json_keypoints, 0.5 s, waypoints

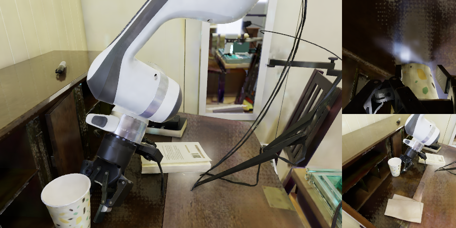R 647 15 22, 33 55 -77, -86 51 0, 52. Camera 443 396 428, 7 -91 -41, -100 -8 0
{"arm": {"points": [607.5, -51.0, 114.8, 677.7, -3.6, 22.4, 615.5, 33.4, 22.5]}}

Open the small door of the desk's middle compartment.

{"arm": {"points": [578.0, -87.1, 167.7, 648.9, -48.5, 71.8, 590.7, -6.0, 73.0]}}
